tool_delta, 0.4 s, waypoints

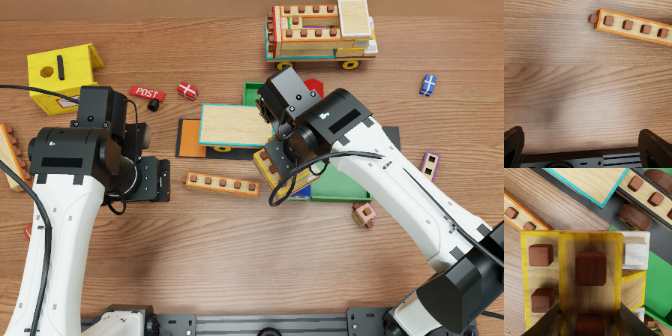R 73 718 280, -11 98 18, 86 0 51, 31. L -178 690 210, 12 99 12, 99 -13 3, 77. Camera 908, 1 94 34, 100 -1 0

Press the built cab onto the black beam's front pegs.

R549572497491505536487 L500500500500500500501
